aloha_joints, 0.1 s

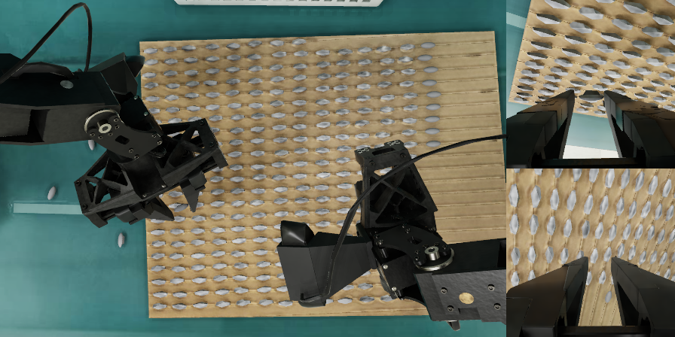R joints 12 8 24 -23 60 9, -1 -109 77, 33 7 -94, 91 24 34, 12. L joints 13 5 34 -34 50 -82, -14 117 66, -40 -20 -90, 45 -89 0, 17. Camera -5 10 686, 5 3 -100, 1 -100 -3
[0.225, 0.082, 0.600, -0.597, 0.871, -1.426, 0.31, 0.206, 0.137, 0.422, -0.406, 1.045, 0.157, 0.20]

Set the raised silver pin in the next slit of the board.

[0.205, 0.201, 0.433, -0.597, 0.934, -1.451, 0.24, 0.289, 0.217, 0.300, -0.536, 1.108, 0.228, 0.22]
